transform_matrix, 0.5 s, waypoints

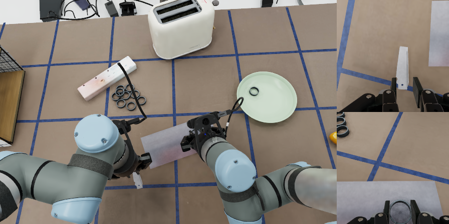R 469 -72 38, 59 18 -79, 29 -96 0, 31. L 345 123 65, 0 -1 -100, 29 -96 1, 26. Camera 181 -21 813, 42 4 -90, -3 -100 -6
right matrix: 0.755 0.295 0.586 0.469 0.231 -0.956 0.183 -0.072 0.614 -0.002 -0.789 0.038; gripper: 0.031
left matrix: 0.956 0.292 0.001 0.345 0.292 -0.956 -0.010 0.123 -0.002 0.009 -1.000 0.065; gripper: 0.026

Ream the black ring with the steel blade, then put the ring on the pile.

right matrix: 0.755 0.294 0.586 0.469 0.231 -0.956 0.183 -0.072 0.614 -0.003 -0.790 0.038; gripper: 0.001
left matrix: 0.956 0.293 -0.008 0.344 0.293 -0.956 0.004 0.122 -0.006 -0.006 -1.000 0.014
